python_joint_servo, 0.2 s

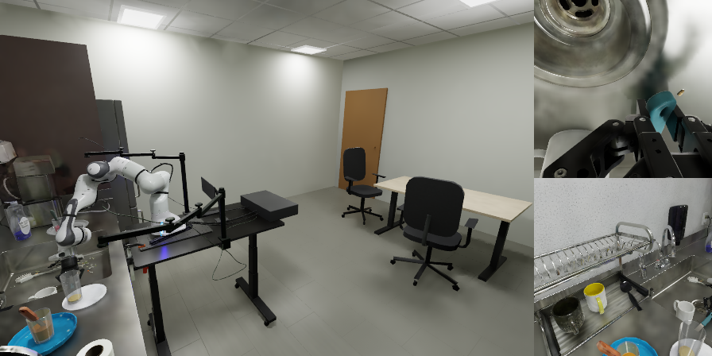R joints -39 66 28 -114 14 162 -127, 509 31 20, 0 54 -84, -100 3 1, 21. Camera 267 1637 984, -54 -80 -26, -83 56 0
arm.servo_j([-0.684, 1.145, 0.494, -1.996, 0.247, 2.836, -2.212])
arm.gripper.move(0.021)

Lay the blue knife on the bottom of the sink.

arm.servo_j([-0.684, 1.153, 0.503, -1.994, 0.236, 2.839, -2.222])
arm.gripper.move(0.000)
